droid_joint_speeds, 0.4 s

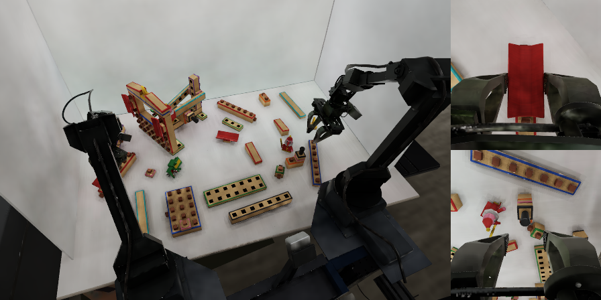R joints -24 -7 46 20 56 66, 250 -328 160, 5 26 -96, -98 21 1, 43. L joints 2 44 -11 20 76 37, 433 385 72, -32 34 -88, 69 72 2, 43. Camera -220 190 828, 60 -24 -76, -38 -92 -1

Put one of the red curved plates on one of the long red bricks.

[0.00, 0.00, 0.00, 0.00, 0.00, 0.00, 0.36, 0.01, -0.04, 0.06, 0.00, 0.00, 0.01, 1.00]
